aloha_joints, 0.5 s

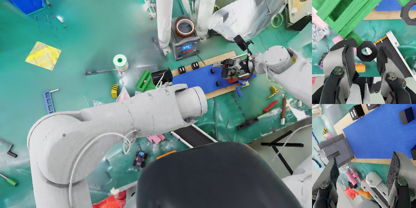R joints -5 -20 -12 -77 54 6 46, 475 -331 144, 35 60 -72, -34 -63 -70, 70. L joints -40 -99 31 -93 -115 57 6, 355 -69 242, 25 5 -97, 6 -100 -3, 26. Camera 193 25 1044, 21 -5 -98, -25 -97 0
[-0.698, -1.722, 0.546, -1.627, -2.012, 0.990, 0.102, 0.21, -0.086, -0.350, -0.211, -1.351, 0.946, 0.106, 0.795, 0.58]

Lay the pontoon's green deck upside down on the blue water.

[-0.662, -1.891, 0.655, -1.472, -1.600, 0.789, -0.276, 0.00, -0.086, -0.350, -0.211, -1.351, 0.946, 0.106, 0.795, 0.58]
